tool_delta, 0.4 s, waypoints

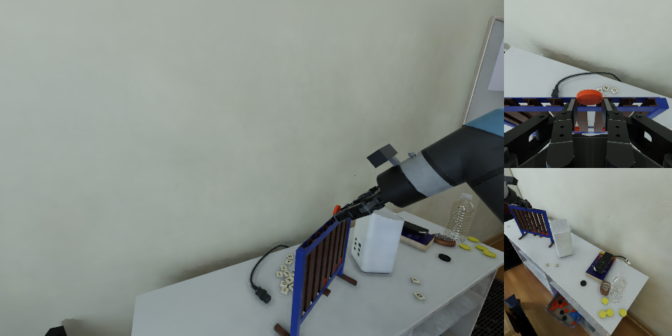R 219 234 424, -51 71 48, 69 0 72, 29. Camera 503, 0 28 96, 100 0 0

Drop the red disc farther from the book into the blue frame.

R499503506500500500471
